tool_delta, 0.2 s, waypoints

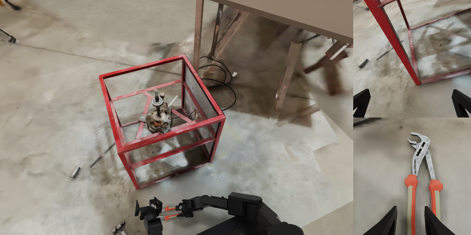R 9 1433 272, -71 68 -16, -21 0 98, 33. L -168 1236 297, -35 36 87, 92 31 24, 99. Camera 1536, 0 82 57, 100 0 0

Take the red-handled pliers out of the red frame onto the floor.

R497500498500500500501 L500500500500500500499
